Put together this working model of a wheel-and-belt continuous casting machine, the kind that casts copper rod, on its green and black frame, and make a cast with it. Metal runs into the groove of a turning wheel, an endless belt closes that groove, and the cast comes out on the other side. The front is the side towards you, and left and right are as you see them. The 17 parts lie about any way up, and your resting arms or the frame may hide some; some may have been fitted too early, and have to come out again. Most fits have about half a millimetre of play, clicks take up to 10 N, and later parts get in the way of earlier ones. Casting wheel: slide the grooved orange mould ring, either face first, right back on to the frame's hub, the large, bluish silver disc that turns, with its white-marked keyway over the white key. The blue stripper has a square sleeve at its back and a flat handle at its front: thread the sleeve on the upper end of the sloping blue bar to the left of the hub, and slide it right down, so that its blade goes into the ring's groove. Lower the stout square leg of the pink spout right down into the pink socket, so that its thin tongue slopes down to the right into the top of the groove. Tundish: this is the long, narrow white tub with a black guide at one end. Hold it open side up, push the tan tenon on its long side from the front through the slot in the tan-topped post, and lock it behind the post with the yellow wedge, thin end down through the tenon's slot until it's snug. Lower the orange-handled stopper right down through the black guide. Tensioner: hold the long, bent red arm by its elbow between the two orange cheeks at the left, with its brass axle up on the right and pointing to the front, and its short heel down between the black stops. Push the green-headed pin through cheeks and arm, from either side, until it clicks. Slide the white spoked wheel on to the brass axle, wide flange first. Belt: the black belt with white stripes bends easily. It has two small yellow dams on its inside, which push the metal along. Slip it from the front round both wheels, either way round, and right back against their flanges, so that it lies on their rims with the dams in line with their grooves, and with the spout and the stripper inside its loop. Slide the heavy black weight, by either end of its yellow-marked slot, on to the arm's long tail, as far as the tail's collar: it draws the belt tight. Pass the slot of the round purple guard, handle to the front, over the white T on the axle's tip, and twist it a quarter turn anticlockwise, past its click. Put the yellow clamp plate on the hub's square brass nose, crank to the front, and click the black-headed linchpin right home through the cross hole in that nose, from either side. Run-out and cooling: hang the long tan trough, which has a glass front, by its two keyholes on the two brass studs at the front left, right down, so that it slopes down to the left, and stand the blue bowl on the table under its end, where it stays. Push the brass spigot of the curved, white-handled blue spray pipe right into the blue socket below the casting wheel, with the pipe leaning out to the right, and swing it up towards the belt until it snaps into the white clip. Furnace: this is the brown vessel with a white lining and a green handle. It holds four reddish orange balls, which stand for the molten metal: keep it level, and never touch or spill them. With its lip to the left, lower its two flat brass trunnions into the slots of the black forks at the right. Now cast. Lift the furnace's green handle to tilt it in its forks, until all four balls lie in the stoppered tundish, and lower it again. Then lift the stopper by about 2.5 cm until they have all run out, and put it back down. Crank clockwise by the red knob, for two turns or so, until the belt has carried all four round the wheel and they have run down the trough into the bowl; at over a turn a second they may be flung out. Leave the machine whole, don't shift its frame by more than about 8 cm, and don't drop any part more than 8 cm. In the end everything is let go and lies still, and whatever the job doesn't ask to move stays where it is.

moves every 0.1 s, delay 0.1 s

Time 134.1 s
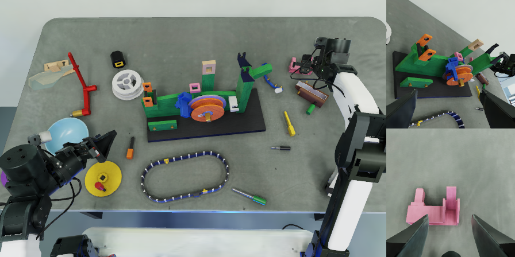C565 R598696404511570570599501484044 L447650318556534575567428482069

R501507500 L490493497502499495500
R501507499 L491493497502499495500
R501507499 L493495498502498497500
R501507499 L494495497502498497500
R501507499 L492494497502498496500
